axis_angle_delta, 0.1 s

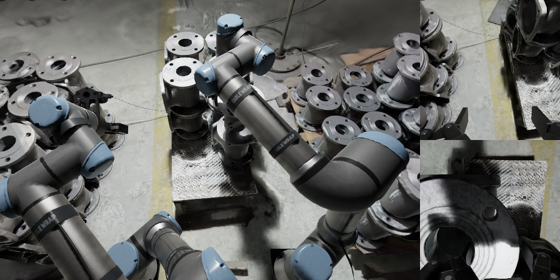R 537 -34 393, 0 0 -100, -15 99 0, 73. L 370 356 423, 48 0 -88, -1 -100 -1, 88. Camera -99 9 1069, 56 2 -83, 1 -100 -1

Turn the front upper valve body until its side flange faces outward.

right position: 1.6 -0.2 -0.1; rotation: -0.02 0.03 -1.00 14.4; gripper: 7.2
left gripper: 8.8
